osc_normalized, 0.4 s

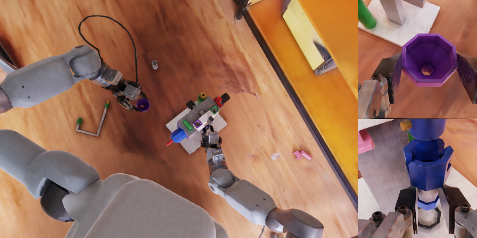R 415 16 88, 70 52 -49, 60 -80 0, 21. L 322 261 308, 2 -59 -81, -100 -3 0, 50. Camera 122 3 1427, 19 10 -98, 46 -89 0

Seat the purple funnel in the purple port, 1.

[-0.007, 0.008, 0.000, 0.000, 0.000, 0.000, 1.00, 0.109, -0.245, 0.112, -0.070, -0.022, -0.012, 0.85]
